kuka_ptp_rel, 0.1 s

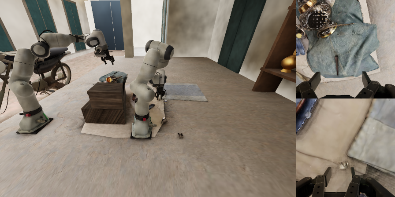R joints -53 22 31 -137 -26 152 -29, 463 -635 29, -1 0 -100, 47 -88 -1, 45. L joints -31 27 -24 -69 22 108 140, 537 -60 415, 29 -8 -95, 26 97 0, 88. Camera -814 -565 745, 87 5 -49, 5 -100 0

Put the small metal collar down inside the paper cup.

R: PTP_REL {A1 -0.10, A2 0.02, A3 0.09, A4 -0.04, A5 -0.06, A6 0.01, A7 0.04}
R: GRIP(44.7)
L: GRIP(87.7)
